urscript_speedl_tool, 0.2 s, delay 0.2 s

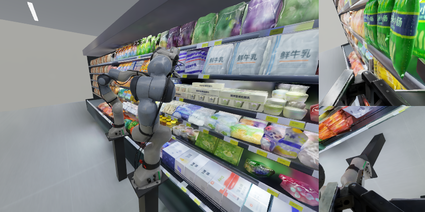R 24 141 1042, -29 93 23, 18 29 -94, 88. L -187 162 1509, -39 4 92, 90 24 37, 64. Camera 993, 0 27 96, 100 0 0

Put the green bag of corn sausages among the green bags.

halt
